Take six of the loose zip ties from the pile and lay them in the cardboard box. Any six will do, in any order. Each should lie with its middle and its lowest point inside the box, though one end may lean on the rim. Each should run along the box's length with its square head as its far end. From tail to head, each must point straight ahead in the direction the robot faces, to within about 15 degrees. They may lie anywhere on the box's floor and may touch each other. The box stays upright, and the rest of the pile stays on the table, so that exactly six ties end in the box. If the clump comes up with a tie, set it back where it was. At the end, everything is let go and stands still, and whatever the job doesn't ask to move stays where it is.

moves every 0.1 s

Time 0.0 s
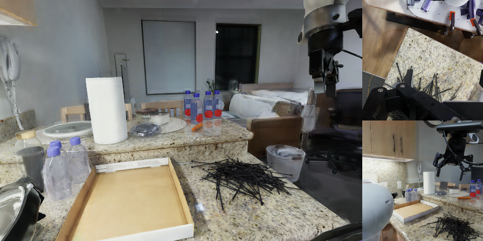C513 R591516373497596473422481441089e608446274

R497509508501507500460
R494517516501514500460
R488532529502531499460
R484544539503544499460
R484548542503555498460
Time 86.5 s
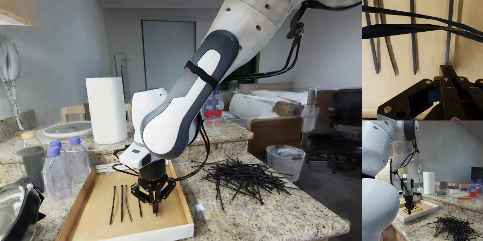C513 R474595369500600503596499527004e558456327

R489505504
R491505503
R494505502
R496503502
R499502501
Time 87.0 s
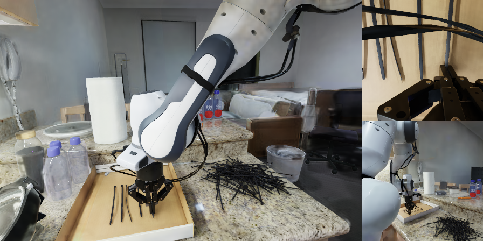C513 R472597370498600504597501526004e556458328

hold
hold
hold
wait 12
R501498499500500500514
R501498499500500500513
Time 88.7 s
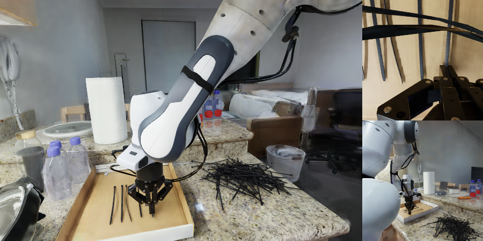C513 R472597370498600504597501526004e556458328

R501486499500500499513
R501474499
R509452501500502499500
R517433503499505499500
R540434509497515499500
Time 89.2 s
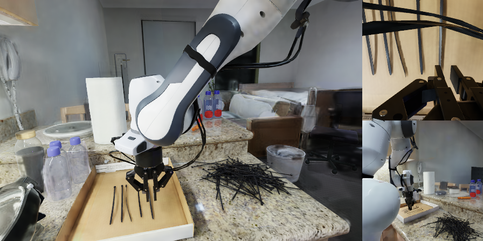C513 R472587372498600506597500524017e560454324

R560442514496523499500
R579464518495533499500
R587483520495541500500
R590495521494548500500
R589501520494552501500
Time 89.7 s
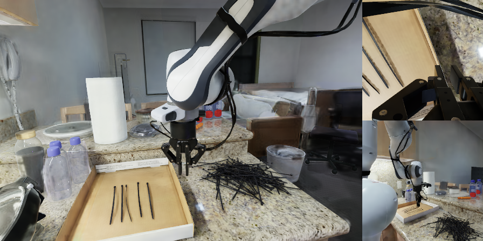C513 R496572381500600503598500482017e574445312

R586501520494555502500
R584499520495557503500
R582498520496558504500
R581497521496558505500
R580497522497557506500
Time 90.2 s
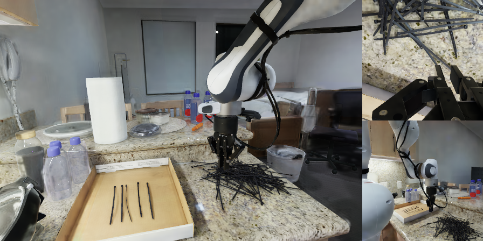C513 R529573391499600498562499422017e583443307

R579498524498555506500
R577501525500551506500
R575503525500547505500
R568507523500539505500
R561510521500533504500
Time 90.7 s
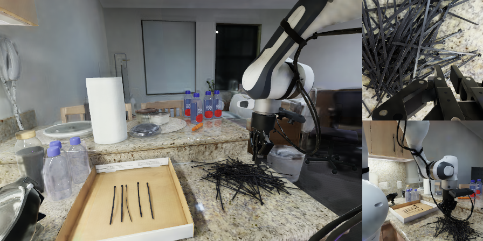C513 R560573401493600499503500400017e589442305

R550512519501523504500
R541515517500515503500
R529515514500508502500
R521514513500504502500
R511510511
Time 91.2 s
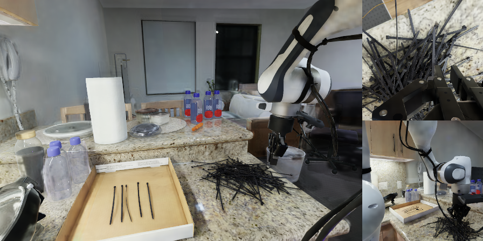C513 R577577405491600502481500402017e590442308

R506507510
R503504509
R502503508
R502503508
R502503508
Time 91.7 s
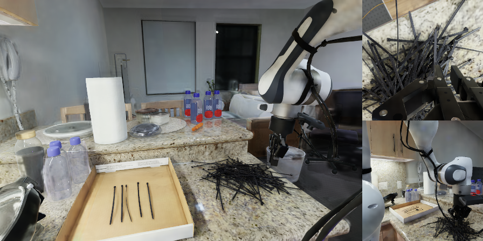C513 R577578406490600502481500402017e590442309

R502503508
R501502506
R500501504
R500501502
hold
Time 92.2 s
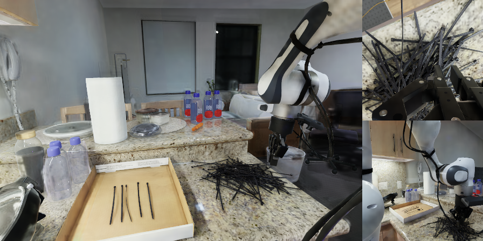C513 R578579408489599502482500402017e590443311

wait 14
R505504498
R510509498
R517516497
R522522496501499499500
R518521497
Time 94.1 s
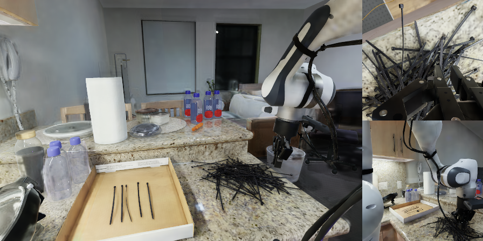C513 R582581407489599502481500402017e590443312

R514523498
R509523500
R507523501
R506519501
R504517501
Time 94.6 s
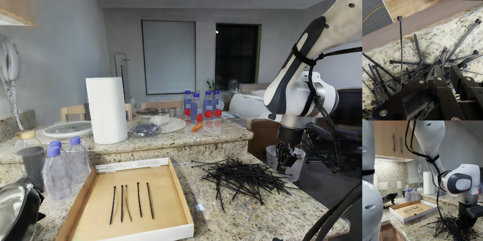C513 R586587407490599503482501402017e590444316

R502516501
R501515501
R500515501
R499516501
R498516501
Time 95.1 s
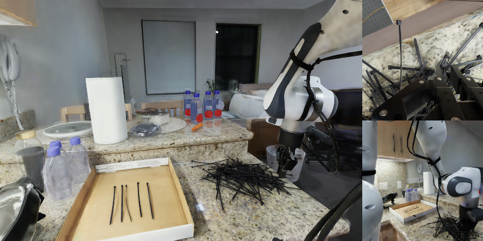C513 R586590407490599503481501402017e590445319

R498514501
R497511501
R497508501
R496506501
R496505502
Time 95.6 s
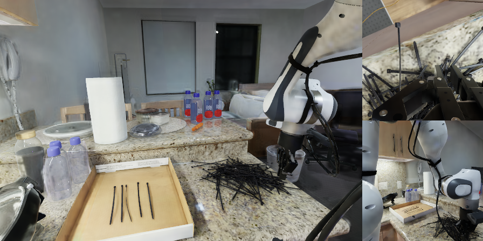C513 R587592407490599503482501402017e589446321

R496505501
R497504501
R498503501
hold
hold
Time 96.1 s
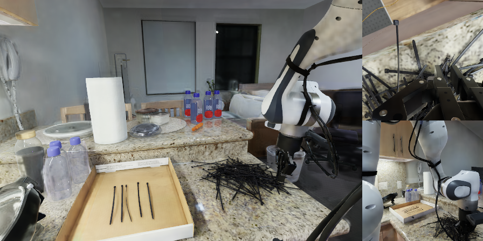C513 R586594406490599503482501402017e589446322

R500498502
R500498502
hold
hold
hold
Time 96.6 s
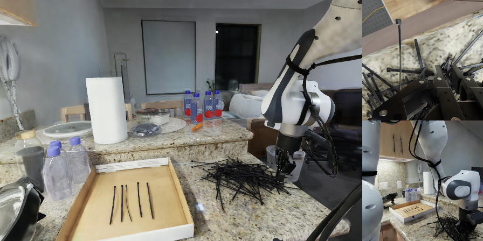C513 R586594407490599503482501402017e589446322

hold
hold
R500500499499500500483
R500500499499500500483
R500500499499500500485
R500500499499500500495
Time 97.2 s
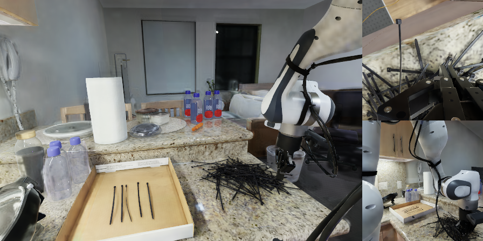C513 R586593407490599503482501402004e589446322

hold
hold
hold
hold
hold
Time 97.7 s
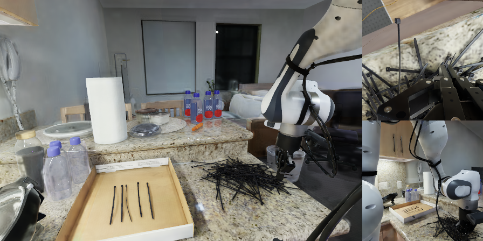C513 R585593407490599502482500402004e589446322

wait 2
R501490500
R501479500
R501461500
R500445498
R486443492
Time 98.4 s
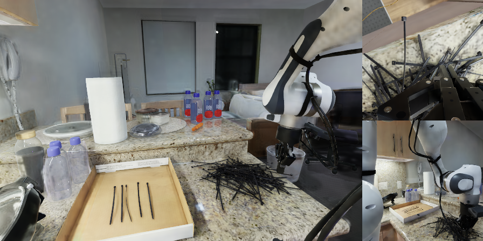C513 R586585408490600501483499401004e590445317

R473447486
R461463480
R458478478
R463490478
R471496479
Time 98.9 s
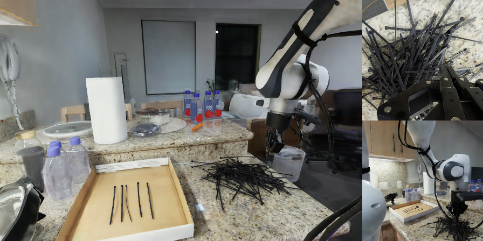C513 R572574405489599501483499401004e591442306

R478497482
R483497485
R486496487
R489496489
R491496490
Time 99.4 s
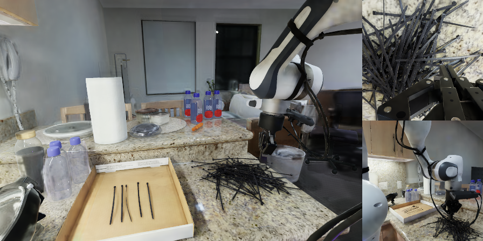C513 R565574402489599501483499401004e590442304

R492496490
R492496490
R491497489
R493497490
R496497491
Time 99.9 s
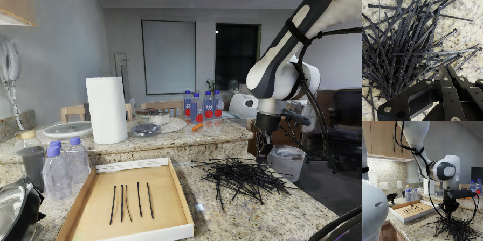C513 R562573401489599501483499401004e590442303

R499497492
R500497492
R500497492
R500497494
R501498496
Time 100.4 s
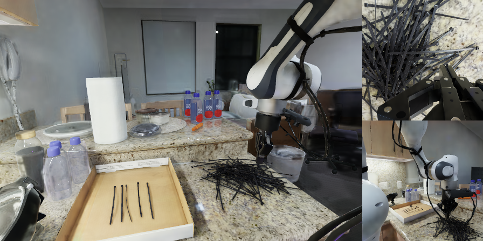C513 R562573399490599501483499402004e590442302

R502499499
R502500501
R502501503
R502502504
R501502503
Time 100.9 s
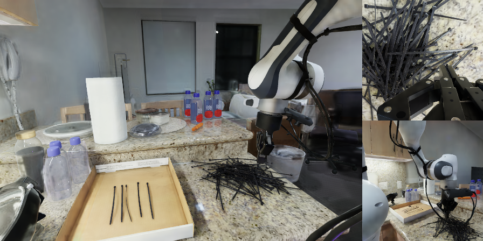C513 R562572398490599502482500402004e590441300

R501502502
R500502502
R500502502
R500502502
R500502501
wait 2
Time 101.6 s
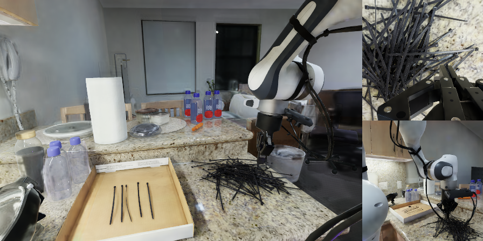C513 R562573398490599502482500402004e590441300

hold
R499499502
R499499502
R499499502
R499499502
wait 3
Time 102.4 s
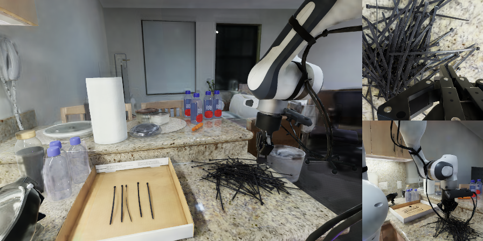C513 R562573399490599502482501402004e590441301

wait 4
R488499495500503500496
R476499491500506500496
R453499483500515501496
R435499476500523501496
R422498471501531502496
